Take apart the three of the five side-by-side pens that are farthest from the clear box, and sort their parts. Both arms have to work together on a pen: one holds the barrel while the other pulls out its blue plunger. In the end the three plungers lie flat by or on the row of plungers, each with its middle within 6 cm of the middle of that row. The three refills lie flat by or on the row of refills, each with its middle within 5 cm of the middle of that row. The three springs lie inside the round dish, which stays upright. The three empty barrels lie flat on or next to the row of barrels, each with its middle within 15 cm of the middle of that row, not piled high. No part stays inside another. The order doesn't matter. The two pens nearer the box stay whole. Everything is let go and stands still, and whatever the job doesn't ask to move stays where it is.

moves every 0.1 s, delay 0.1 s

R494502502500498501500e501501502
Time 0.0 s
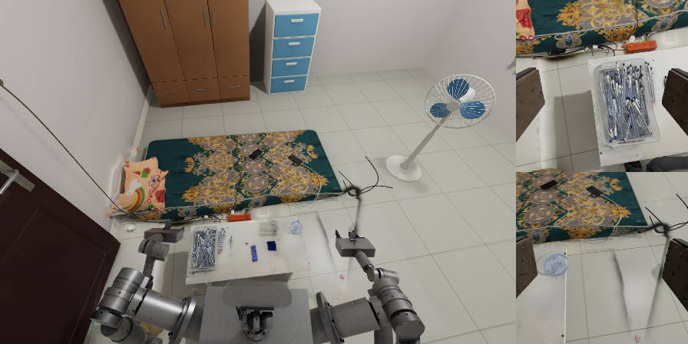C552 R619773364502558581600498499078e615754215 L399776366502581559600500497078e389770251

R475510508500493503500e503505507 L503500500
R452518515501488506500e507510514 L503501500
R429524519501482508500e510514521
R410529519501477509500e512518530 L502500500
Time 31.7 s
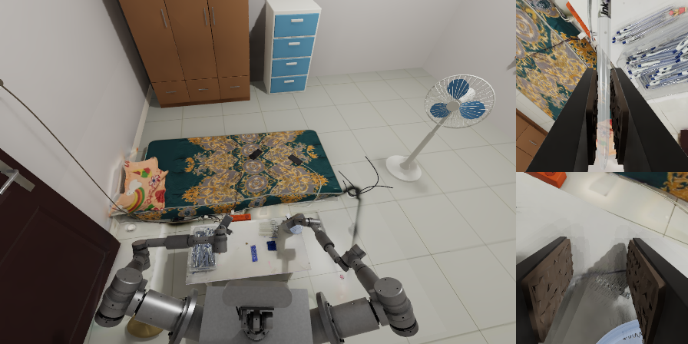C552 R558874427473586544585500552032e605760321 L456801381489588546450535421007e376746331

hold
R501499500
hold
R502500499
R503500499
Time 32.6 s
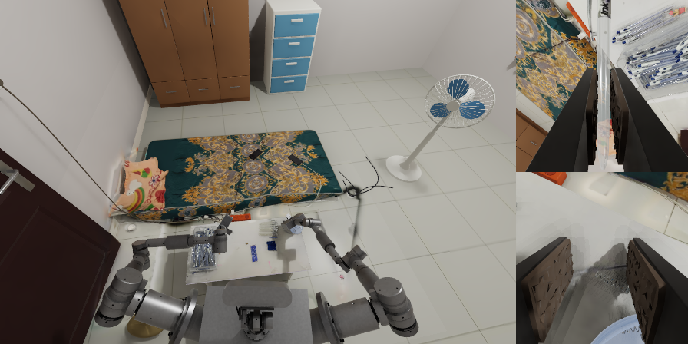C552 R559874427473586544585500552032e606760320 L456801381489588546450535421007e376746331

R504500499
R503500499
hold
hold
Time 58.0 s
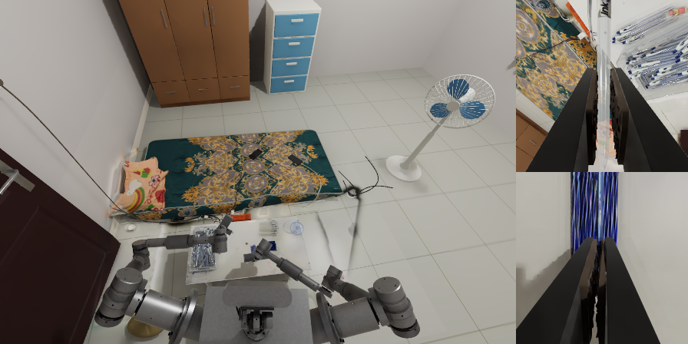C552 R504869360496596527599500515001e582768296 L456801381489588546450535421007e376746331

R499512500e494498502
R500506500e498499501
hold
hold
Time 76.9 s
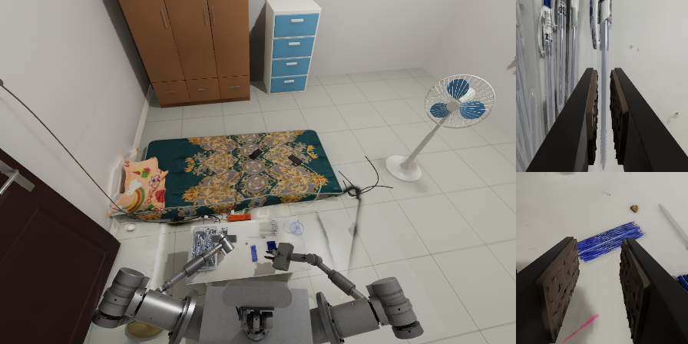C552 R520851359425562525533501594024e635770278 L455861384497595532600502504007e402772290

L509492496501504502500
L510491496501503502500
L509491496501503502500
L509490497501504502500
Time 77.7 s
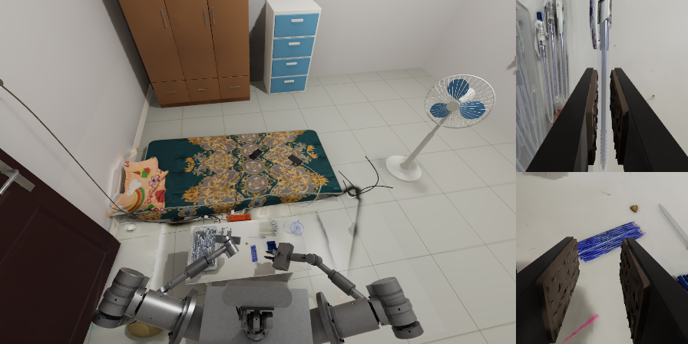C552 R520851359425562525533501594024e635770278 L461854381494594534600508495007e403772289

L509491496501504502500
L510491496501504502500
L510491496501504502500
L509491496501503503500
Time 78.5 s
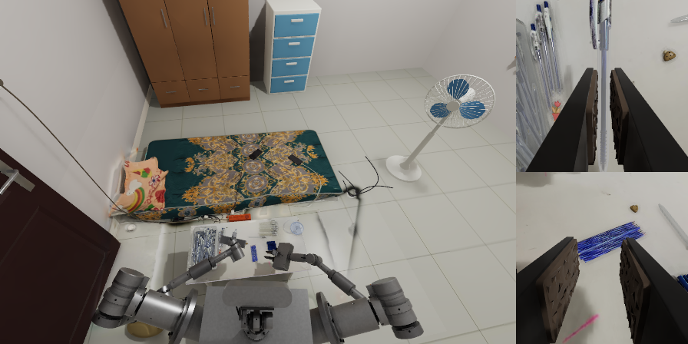C552 R520851359425562525533501594024e635770278 L468847377492592537598515485007e405772290

L510490496501503502500e500498509
L509490497501504502500
L509491497501504502500
L509491497501504502500
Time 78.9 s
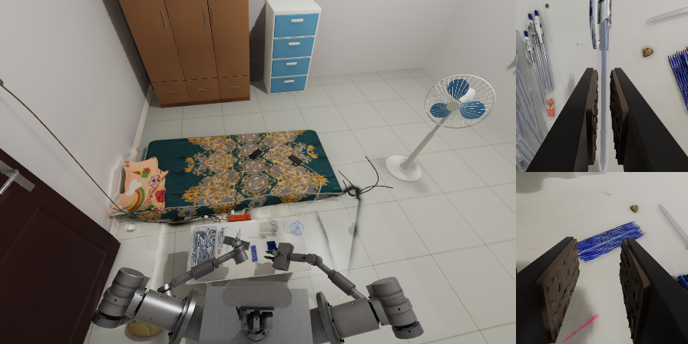C552 R520851359425562525533501594024e635770278 L474843375492592539596517480007e406772292

L510491497501504502500
L510490497501503502500
L510490496501503502500
L510490496501504502500e501498509
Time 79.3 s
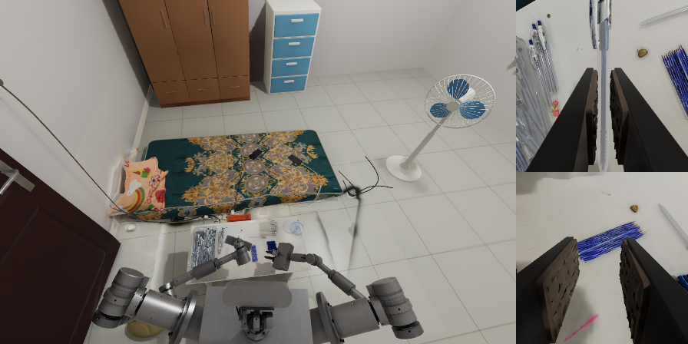C552 R520851359425562525533501594024e635770278 L476839374490591541595521475007e408771293

L510491496501504502500e501497510
L510490497501504502500
L509491497501504502500
L509491497501503502500
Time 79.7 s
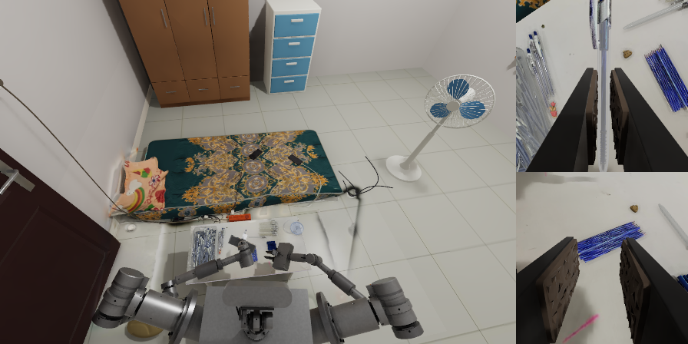C552 R520851359425562525533501594024e635770278 L482835372491590542592524470007e409771296

L510490496501503502500
L510490496501504502500
L510490496501504502500e503497511
L510490497501504502500e503496512
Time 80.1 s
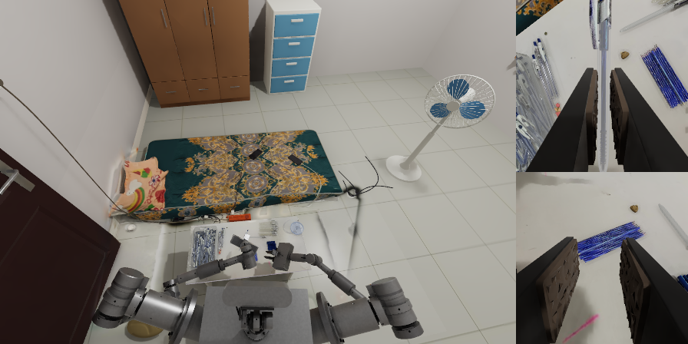C552 R520851359425562525533501594024e635770278 L485831370490589544590527466007e411770297

L510490498501504502500
L509491497501503502500
L505495498498522512500
L502499499495542521500
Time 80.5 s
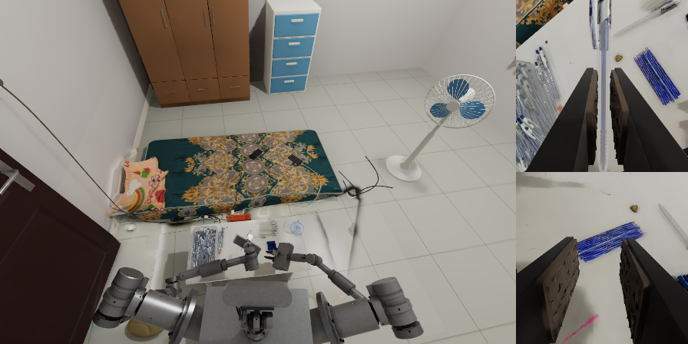C552 R520851359425562525533501594024e635770278 L489828368490588546584533456007e412769302

L501499501494546523500
L499498503495545523500
R495497501 L500499502495541520500
R491494502 L500499502496536518500
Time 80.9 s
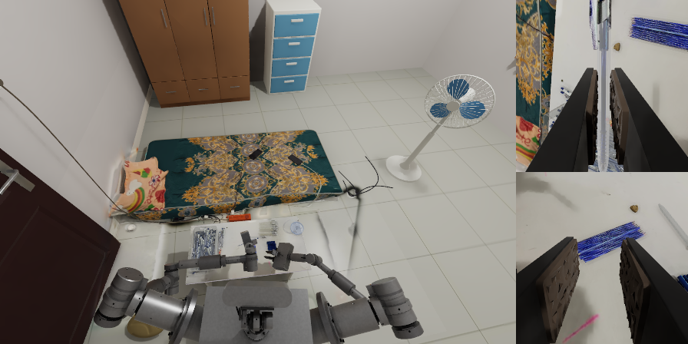C552 R520851359426562525533501594024e635770278 L490827368490589545523546414007e409764314

R491494503 L500499502497528514500
R492494503 L500499501498520510500
R492494503 L500499501498518509500
R492494502501499500500 L500499501498516508500
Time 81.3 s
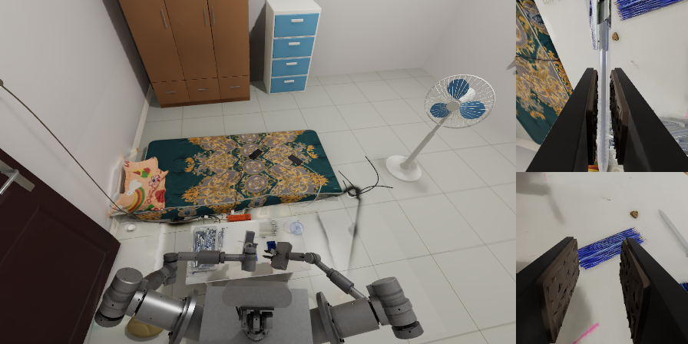C552 R517849360426562525533501594024e634770280 L489827368490589545478542412007e408759322

R492495502 L500499501498514507500
R493495502 L501499501498513507500
R494495502 L501499501499512506500
R496497501 L500500501500509504500
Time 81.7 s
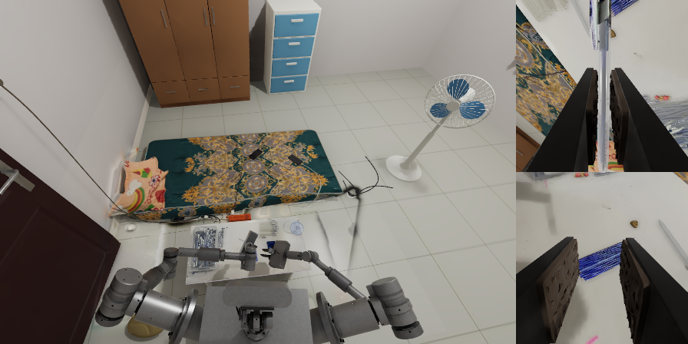C552 R514847361426562525532500595024e633770281 L489827368489589544455536418007e407756327

R496497501 L498499501500504502500
R496497501 L498498501
R496497502 L498498501
R496498501 L498498500
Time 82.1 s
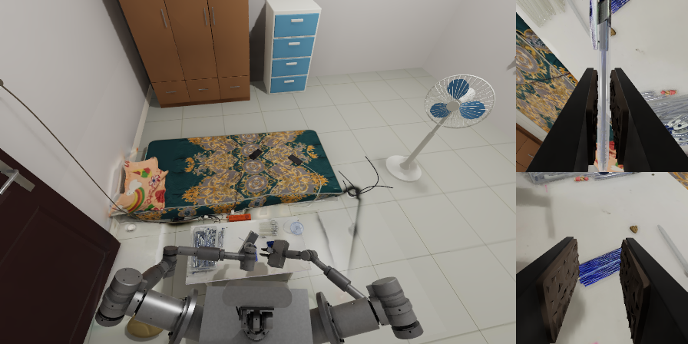C552 R512845361426562525532500595024e632770282 L489827369490589545450534421007e407755328

R496498501
R497498501 L499499500
R497498501 L498499501
R497498501 L498499501
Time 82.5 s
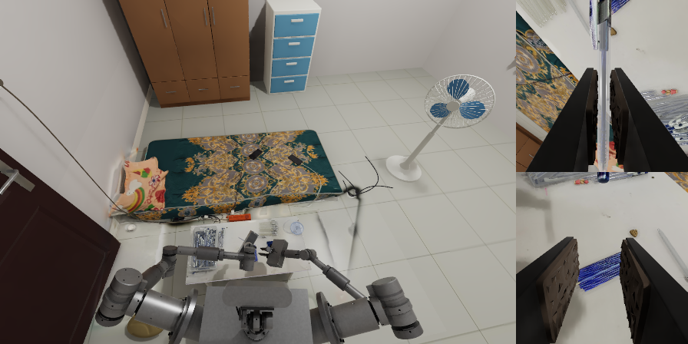C552 R511844362426562525532500595024e631771283 L488826369490589545449535421007e406755328

R498498501
R498498501 L499499500
R498498500 L499499501
R498498500 L499499501
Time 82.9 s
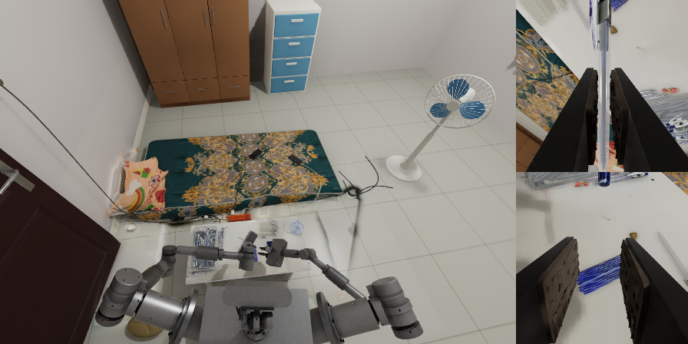C552 R510844362426562525532500595024e631771283 L488826369490589545449535421007e406755329

R497498501 L499499500
R497498501 L499499500
R497498501 L499499500
R498499501 L498499501
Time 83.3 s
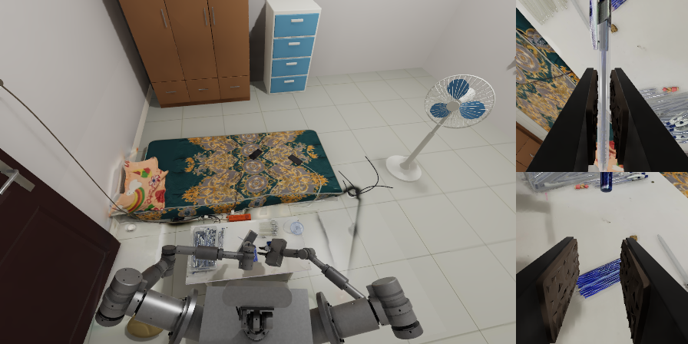C552 R509843362426562525532500595024e630771283 L488825369490589545449535421007e405755329

R498499501
hold
hold
hold
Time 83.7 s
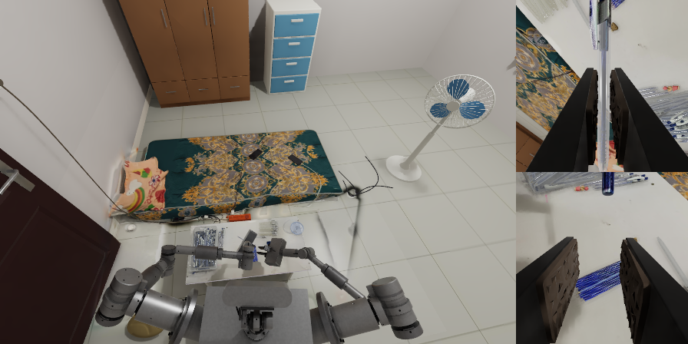C552 R508842363426562525532500595024e629771284 L487825370490589545449535421007e405754329

hold
R494496503e496500504
R482488509e489501512
R479486510e487501513
R489493505e494500507
R497498501
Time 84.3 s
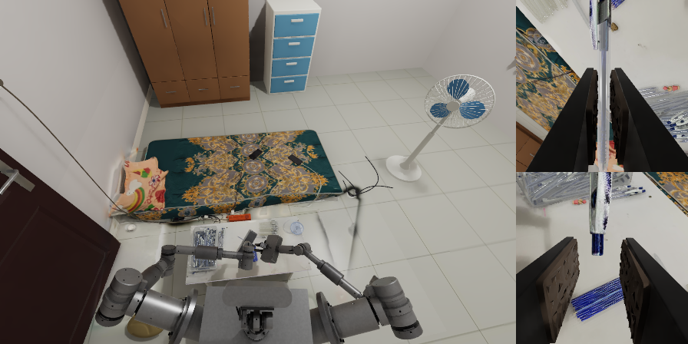C552 R502838366425561525532500595024e626771288 L487825370490589545449535421007e405754329

hold
hold
hold
L497497501
L494495502
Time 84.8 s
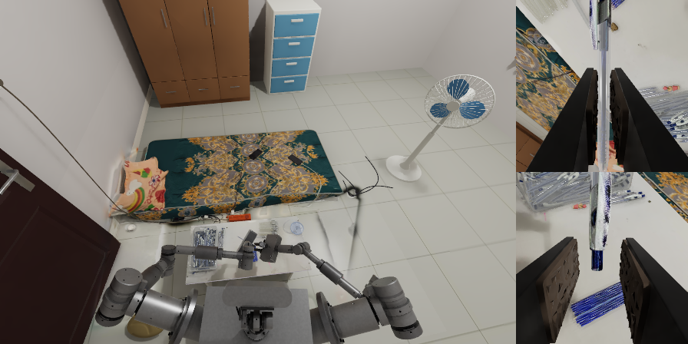C552 R501837366425561526532500595024e626771288 L487824370490589545449535421007e405754329

L496497501
hold
hold
hold
